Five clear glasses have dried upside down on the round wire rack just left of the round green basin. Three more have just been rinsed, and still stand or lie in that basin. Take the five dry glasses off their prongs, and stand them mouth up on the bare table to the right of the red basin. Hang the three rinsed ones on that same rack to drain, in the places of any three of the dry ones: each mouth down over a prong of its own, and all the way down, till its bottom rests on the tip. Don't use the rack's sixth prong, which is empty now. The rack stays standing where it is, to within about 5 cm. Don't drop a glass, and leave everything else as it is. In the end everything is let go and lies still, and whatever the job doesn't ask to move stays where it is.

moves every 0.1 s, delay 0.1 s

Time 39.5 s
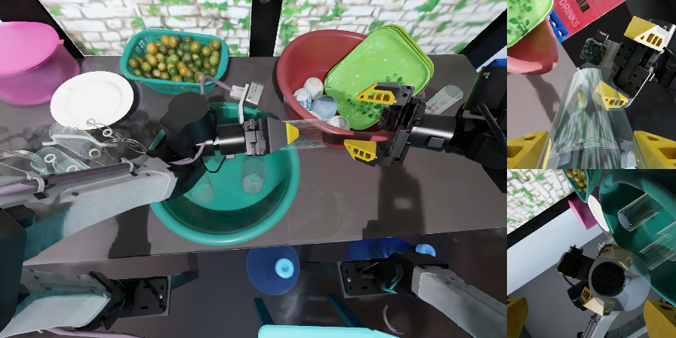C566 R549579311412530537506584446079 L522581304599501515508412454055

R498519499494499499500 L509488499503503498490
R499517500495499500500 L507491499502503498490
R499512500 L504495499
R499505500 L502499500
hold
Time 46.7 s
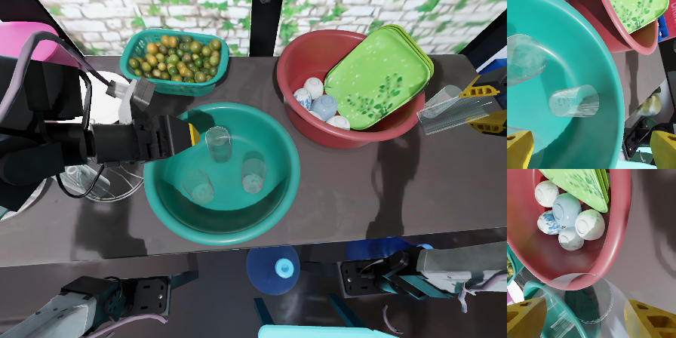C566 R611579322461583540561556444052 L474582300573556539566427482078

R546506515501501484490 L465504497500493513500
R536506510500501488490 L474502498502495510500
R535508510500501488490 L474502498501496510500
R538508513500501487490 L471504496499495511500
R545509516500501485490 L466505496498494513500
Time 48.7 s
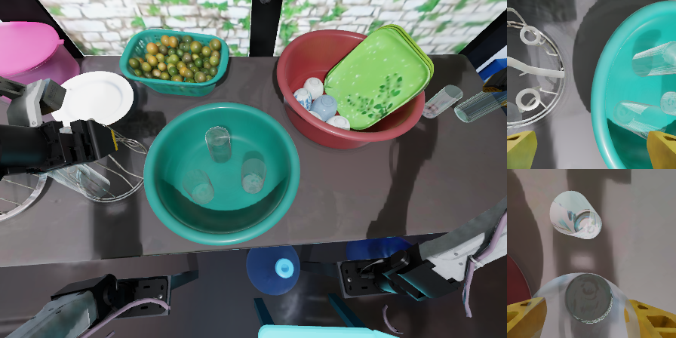C566 R658597348509590543584517448052 L434587299521586547594469514071

R543513518500502486490 L465509491493493512500
R534512511499502489490 L473508492494495510500
R531513508498502490490 L475508493494496509500
R532510509499502490490 L475508492494495509500
R534513511500502489490 L472508491494494510500
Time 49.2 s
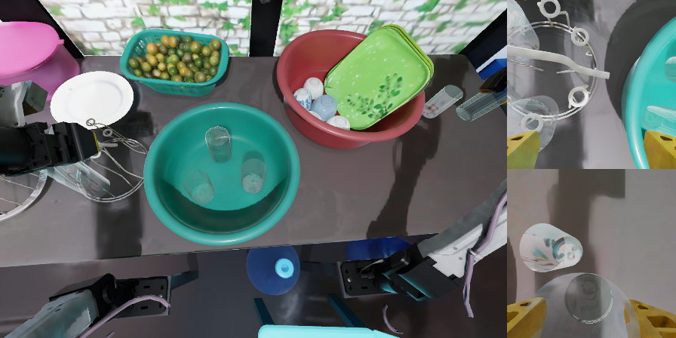C566 R667602355517588544586509449052 L425589298508589544596481522070

R532520509499502490490 L472509490494494510500
R524516503498503493490 L479508492495496508500
R520516500498503494490 L482511492495496507500
R519514500499503494490 L484513493495497506500
R517516499499503494490 L484516492494496505500
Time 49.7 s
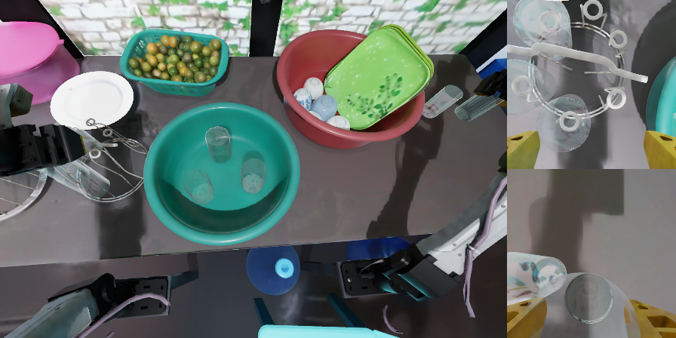C566 R674608360524586546587503450052 L418590297497590543596490528070

R512521494496503498490 L488517490494497503500
R510522492495503499490 L491520490493498502500
R510519493497503498490 L494523490493499501500
R510519494497504498490 L495523490494499501500
R509520492497504499490 L495523490494499501500
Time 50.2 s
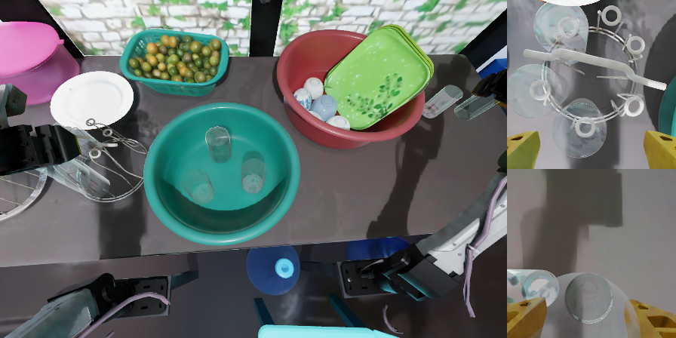C566 R676614362526585546587500451052 L414592298492590542595495530070

R510515493498504498490 L496522490494499501500
R509516493498503499490 L496521489494499500500
R508514492497503499490 L497520489494499500500
R509510493498503498490 L497517489495499500500
R508509493498503499490 L498516490495499500500
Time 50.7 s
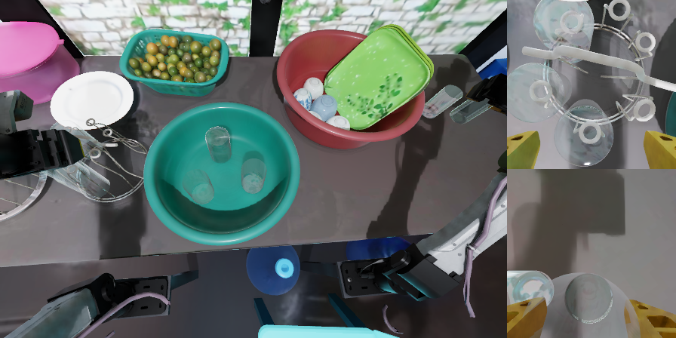C566 R677616362527584546587500451052 L413595298491590541595496530070

R507509492497504499490 L498515489495499500500
R507508492497504499490 L498514489495499500500
R507508491497504499490 L499514489495499500500
R507507492498504499490 L499514489495499500500
R506506493498503499490 L499510492496499500500
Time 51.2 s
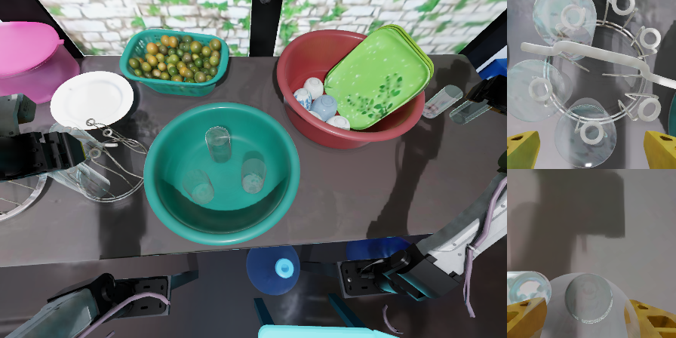C566 R677618362528585545586498450052 L413597297490592539595497531070

R505502495 L499505495
R503499498 L500502496
L500501497
L501501498
hold
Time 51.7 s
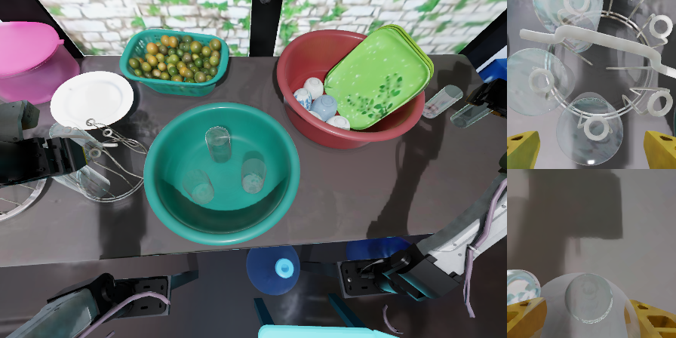C566 R679619360529585543586497448052 L413598296490592538595498531070

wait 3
R499503500 L500507498
R499506500 L500514496499501500500
R498508499 L499518498
R499505500 L499517500
R499501500 L499512501
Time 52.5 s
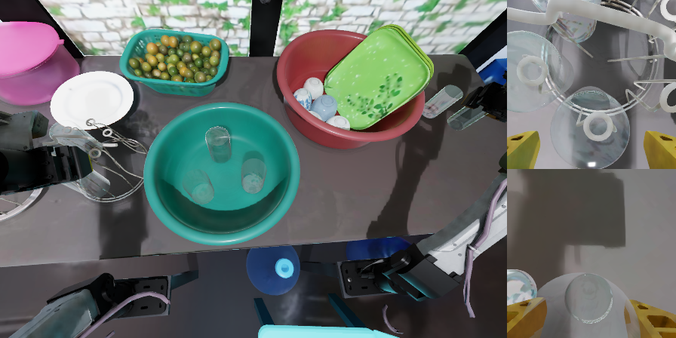C566 R679623360529586543585497448052 L413605294490593536595498531070

R500499501 L499509502
R500499501 L498507503
R499500500 L498507503
R499502500 L499507503
R498503499 L499507503502500501500
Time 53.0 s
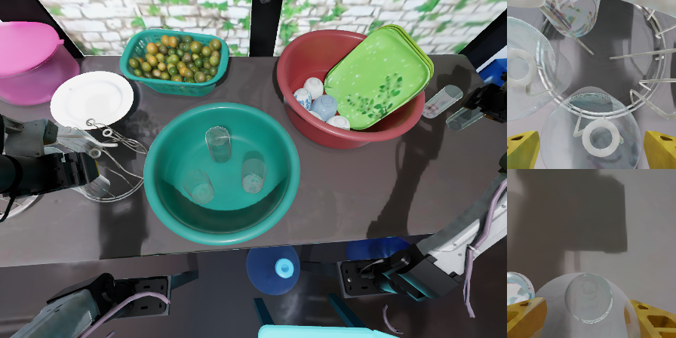C566 R679623361530585544585497448052 L413609293490593535595498531070

R498504498 L499508503
R497505498 L499505503
R497505497 L499502503
R497505497 L499500503
R496504497 L499499503
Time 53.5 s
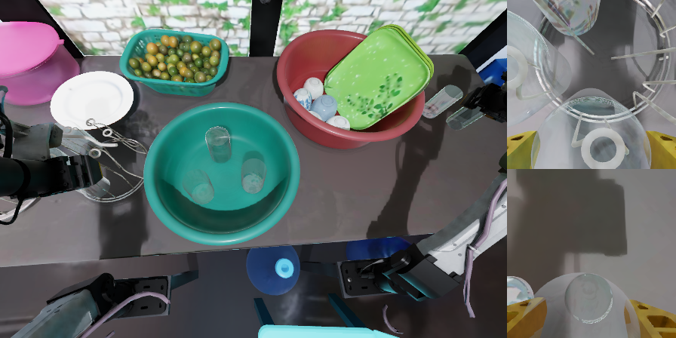C566 R680623361531584545585497448052 L413611293490593536595498531069

R496505497 L499499503
R497505497 L499499503
R497504497 L499499502
R497504497
R497504497
R497504498
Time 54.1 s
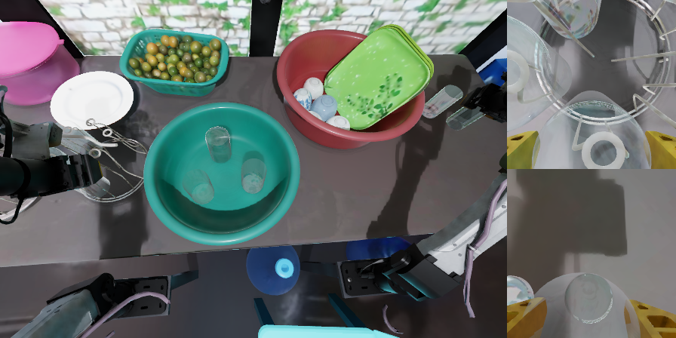C566 R679623361531584545585497448052 L413611294489592537595499531069

R498504498
R498504498
R498504498
R498504499
R499504499
R499503500
R499503500
R500502500
R500503500
R500502500
R500502500
R500502500
R500502500
R500502500
R500502500
R500502500
R500502500500500501523 L500500500500500500471
R500502500500500501523 L500500500500500500471
R502500503501500499514 L500500500500500500487
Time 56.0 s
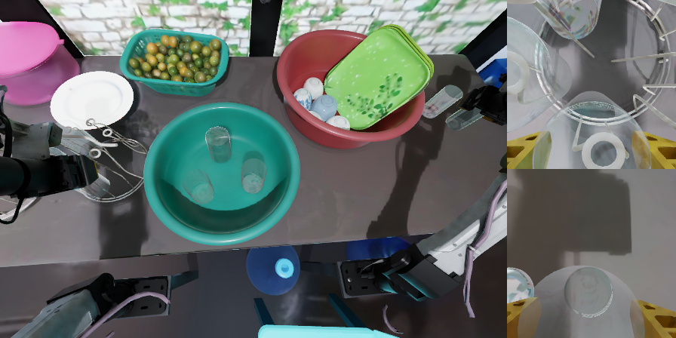C566 R678626359528586542585497448074 L413611294489592537595499531051

R504495504 L500500500500500500490
R503495504 L500500500500500500490
R503495503 L500500500500500500490
R503477503502500498500 L503489501501501501490
R503460504503500498500 L505478502501501502490
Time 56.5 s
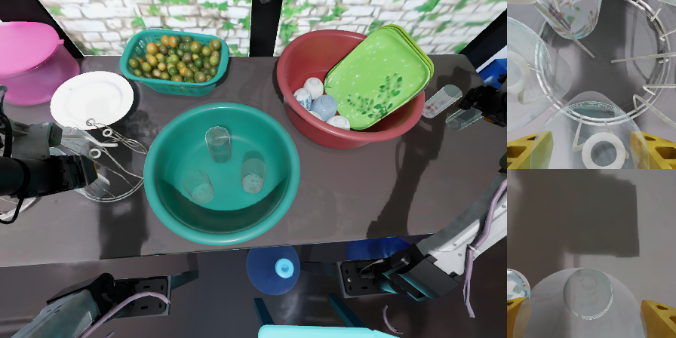C566 R678625359528586542585497448074 L413611294489592537595499531051

R503441505504500497500 L506468502501501504490
R503430507506500497500 L504458507503500505490
R492443500504500501500 L502454509505499506490
R480460495502500506500 L502456509504498505490
R468475491501500511500 L501456509503498505490
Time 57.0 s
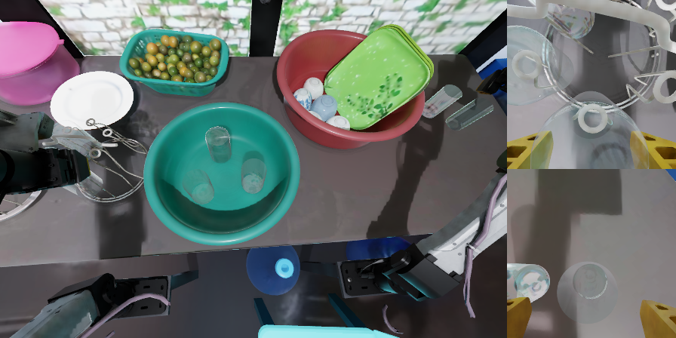C566 R677608358527587541585498448074 L415601293487593534596503529051

R463472492504500512500 L500454511503498505490
R459466491505500513500 L500453512502498505490
R463463493506500510500 L500463510503498504490
R464462497507500509500 L499463509503498503490
R462467495506500510500 L499460506502498503490
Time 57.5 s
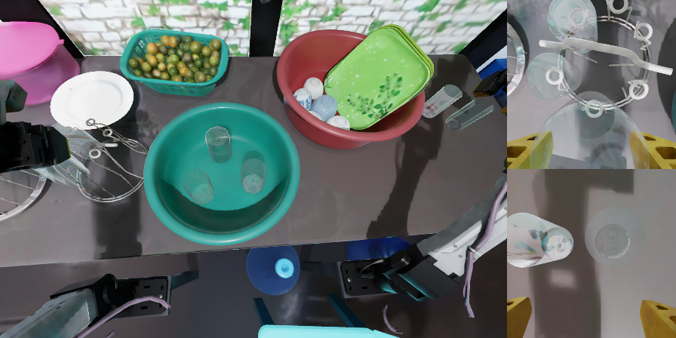C566 R666604352512592538584511447074 L415586294482593533595508529051

R458471493504500512500 L509460508505499499490
R457470492504499512500 L519464508508499496490
R453468491505499513500 L533478506509499490490
R450467489505500514500 L542487507511498486490
R457469492505500512500 L538492505510498486490
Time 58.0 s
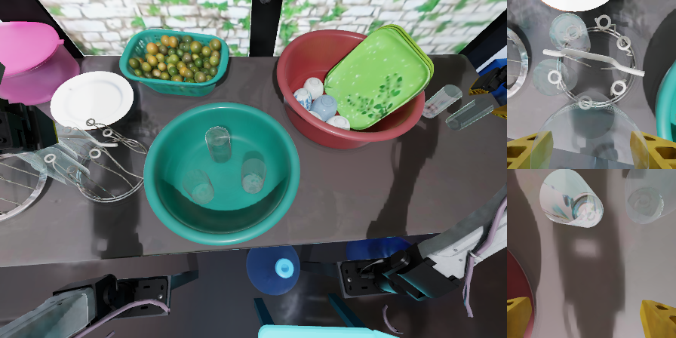C566 R652601346496593537581524447074 L422576297486591539596503529051

R456470492505500513500 L540494502510497484490
R453473490504500514500 L543498502509497482490
R457475490504500513500 L539499503508497483490
R456473490504500513500 L541499502507497482490
R453473488504500514500 L543499502507498481490
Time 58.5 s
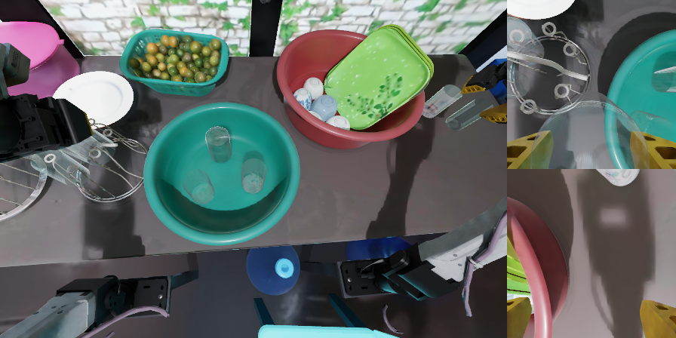C566 R640596342482591537576537446074 L436574299500586550594483529051

R457475490504499513500 L539499501505498483490
R455475490504499513500 L540499500504498482490
R452475488504500515500 L543500501505498480490
R456477488503500513500 L538499500504499482490
R455476488504500514500 L539500498503499481490
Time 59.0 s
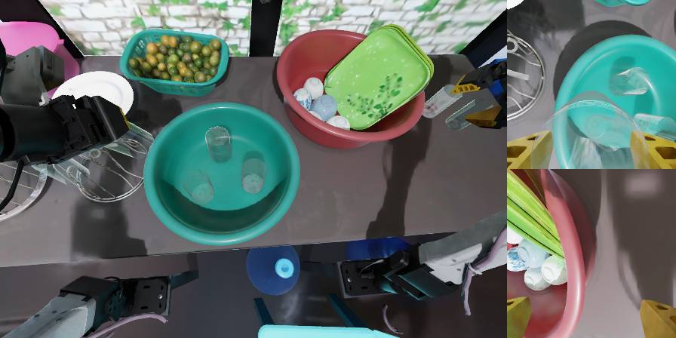C566 R626593337467587536568549446074 L451574301516580558589463526051

R453477487504500515500 L542499500503499480490
R457479488503500514500 L538500498502500482490
R455478488503500515500 L539501497501500482490
R452479486503500516500 L541500499501500480490
R456480487503500515500 L537499498500500482490
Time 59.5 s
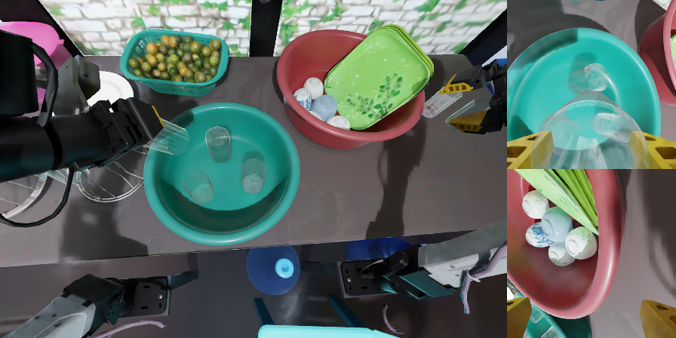C566 R612591331453581536559559445074 L465573303532570563580444521051

R455479487503500515500 L537500497499501482490
R453480486503500516500 L541500498500502480490
R458481488503500515500 L537500497500502482490
R457480488503500515500 L538501495498502482490
R455481486503500516500 L540500496498503480490
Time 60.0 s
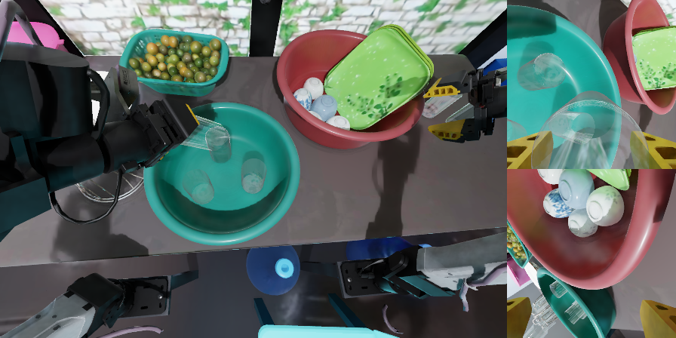C566 R598589326440572535548568444074 L478574304547560565567428518051

R458483487503500515500 L536499497498503482490
R457482487503500516500 L537504496496504483490
R455483486503500517500 L542506498496505482490
R459484486502500516500 L538507497496505484490
R458483484501500517505 L538509496495505483490
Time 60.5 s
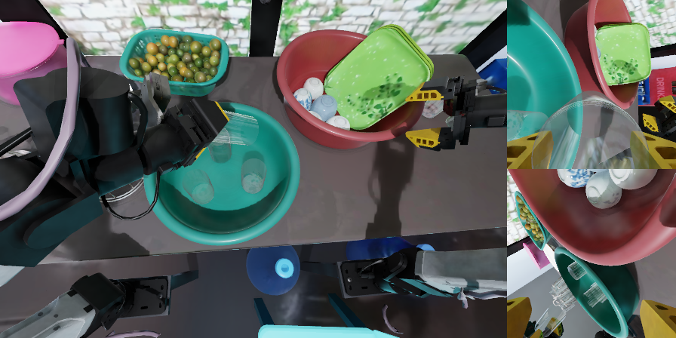C566 R583588321428560535536575445074 L492574306562545564550414513051

R456484484501500518505 L541508497495505482490
R459485484500500516500 L537507497495506484490
R458485482499500518500 L538511496493507484490
R457486481499500519500 L541509497494507482490
R461487481497500518500 L538508495494507484490
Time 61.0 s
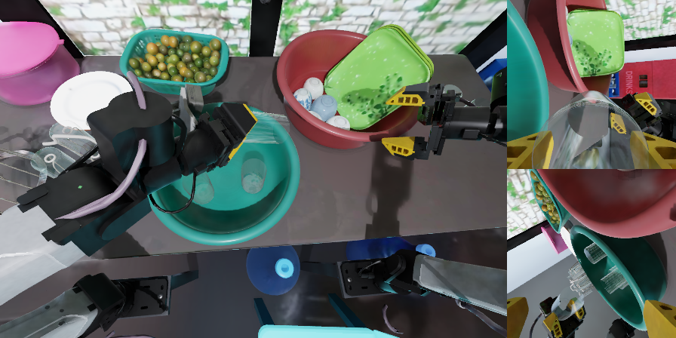C566 R571588317421549536526581447079 L503575307572531562532406509051

R462487482495500516500 L535510494493508486490
R464488485495500514500 L533508495494507486490
R466490484494499513500 L532506495495507487490
R472491484492500512500 L528508493494507489490
R480493487493500509500 L519506493495506493490
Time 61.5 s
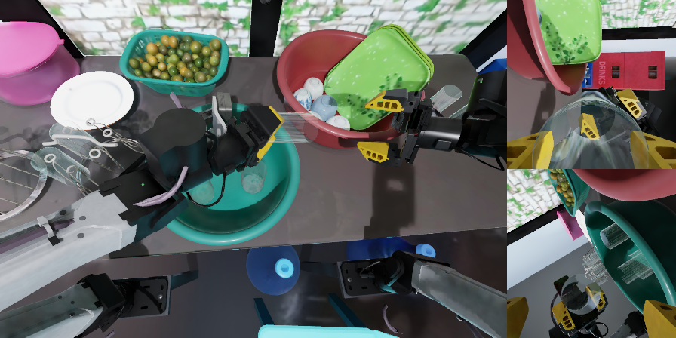C566 R557586313414536537514585449079 L515577309581516557513401509051

R483493490494500507500 L517503494496505493490
R484493492496499506500 L517499494497505492490
R485493493497499505500 L518499494498505492490
R486494493497500504500 L517501493497506494490
R487494493498500503500 L516501494497506494490
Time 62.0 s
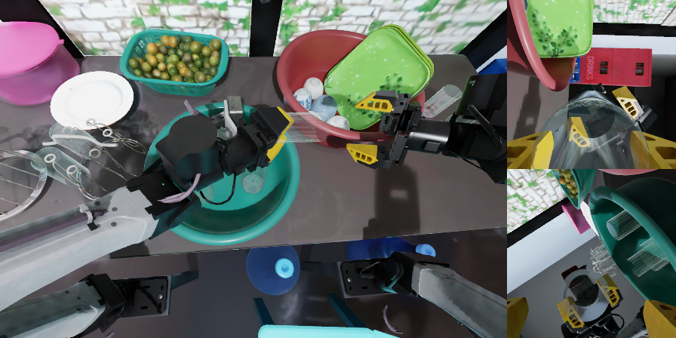C566 R552585312412532536509584446079 L519577309583509555505401510051

R488495494498501502500 L516499494498505494490
R489495495 L517498493498505493490
R492497495 L514498493498505495490
R495497495 L510498494498504497490
R497497495 L508497494499504498490
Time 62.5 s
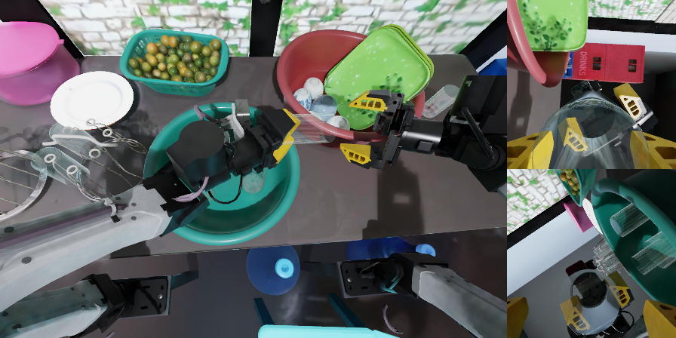C566 R549585312412532536507583445079 L521578309585506553500401511051

R497496495 L508496494499504498490
R496496495 L508496494499503498490
R496496495 L507495495500503498490
R497496496 L507495496500503498490
R499498498 L505495498
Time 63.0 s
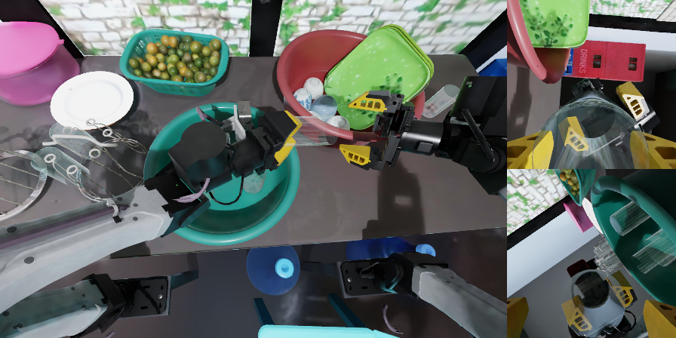C566 R548584311412531536507583445079 L522578308586506551499401512051

L503495499
L502494500
L501493501
L501494501
L501495501
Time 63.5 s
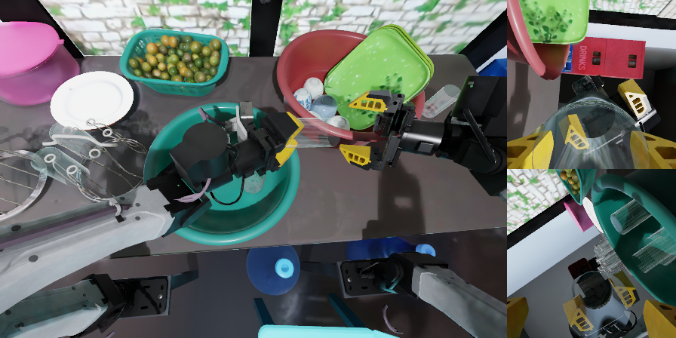C566 R548584311412531536507583445079 L523578308586505550499401512051

L500497501
hold
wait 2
R491501496500499501500
R483502493
R483503492498499501500
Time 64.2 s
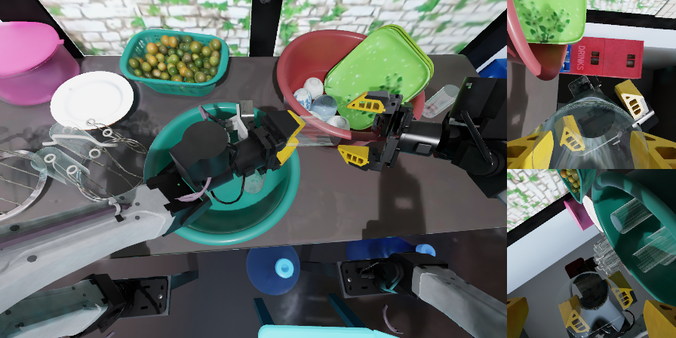C566 R545584309411530535508585447079 L523577308586505550498401512051

R486502497496501500500
R489502501497503500500
R490501503498503500500
R495502503497503500500
R495502504498503500494
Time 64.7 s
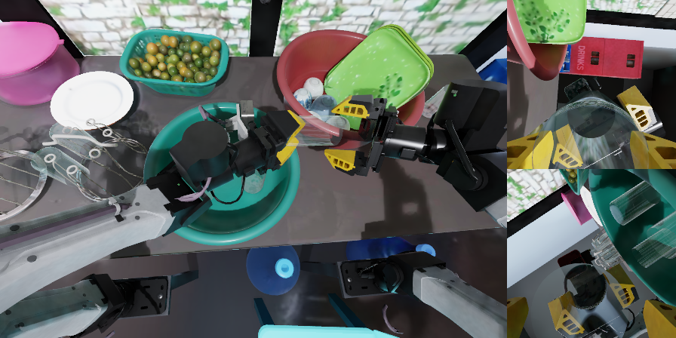C566 R540584308411530534508584446079 L523577308586505550498401512051

R494501504499503500494
R493501503499503500500
R494501503498503500500
R495500503498503500500
R498500503
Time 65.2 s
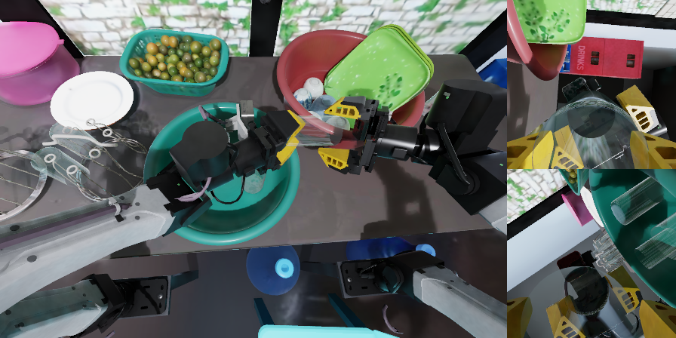C566 R536584308411530535507583445073 L523577308586505550498401512051

R500501503
R501500503
R501500503
R500500502
R500500502
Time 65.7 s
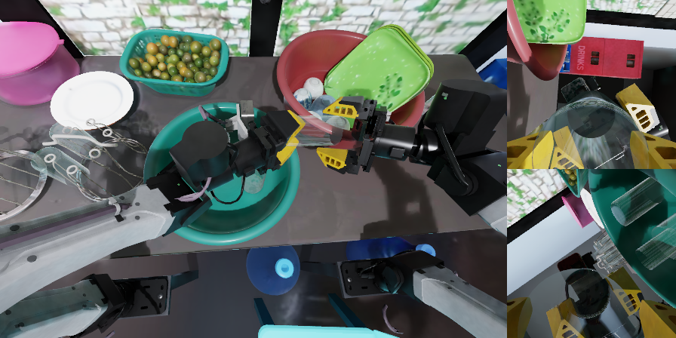C566 R536585308412530536506583444073 L523577308586505550498401512051

hold
hold
hold
hold
R500500501500500500468
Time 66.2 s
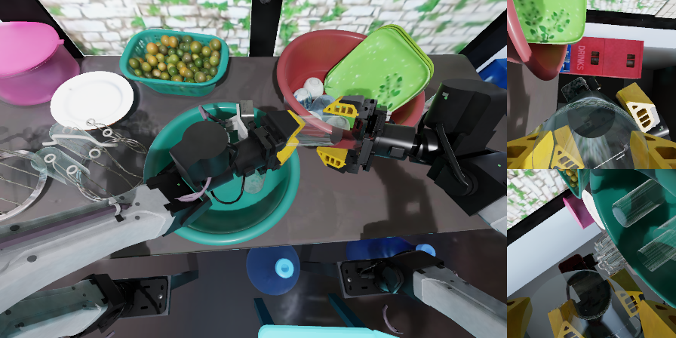C566 R536584308412530536506583445073 L523577308586505550498401512051

R500500500500500500468
R500500500500500500485
R500500500500500500487
R500500500500500500487
R500500500500500500487
L500500499500500500528
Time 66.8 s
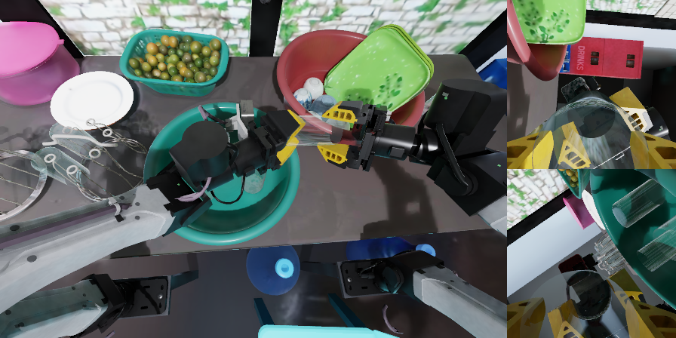C566 R536584309412530536506583445055 L523577308586504550498401512051

L500500499500500500528
R508499502 L493502500500500500516
R516497503501500500490 L485505499
R524494503503499499490 L479506497499500502500
R530491504505500498490 L471506498499498502500
